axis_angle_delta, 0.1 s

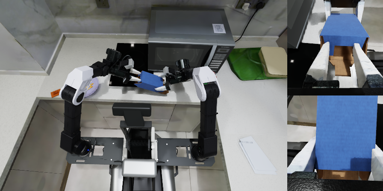R 376 -81 126, -2 94 -35, 100 3 1, 81. L 372 29 187, 5 -88 -48, -100 -4 -4, 40. Camera -147 -36 888, 49 3 -87, 4 -100 -2

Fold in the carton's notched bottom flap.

right position: 0.0 0.0 0.0; rotation: -0.05 1.00 0.07 0.1; gripper: 6.8
left position: 0.0 -1.3 -1.3; rotation: 0.41 0.89 -0.21 0.8; gripper: 4.0
